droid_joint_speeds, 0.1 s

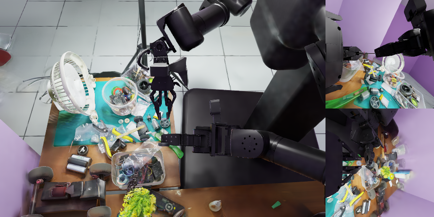R joints 3 -19 39 -118 19 44 59, 288 55 182, 2 74 -67, 99 -8 -7, 17. L joints 35 26 -37 -103 -50 17 41, 286 123 146, 99 -13 -5, -10 -42 -90, 1. Camera 318 470 889, -3 -53 -85, -100 6 0

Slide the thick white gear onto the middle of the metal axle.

[0.19, -0.09, -0.21, 0.40, -0.62, -0.99, -0.32, 1.00, 0.00, 0.00, 0.01, 0.00, 0.00, 0.00, 0.00, 1.00]
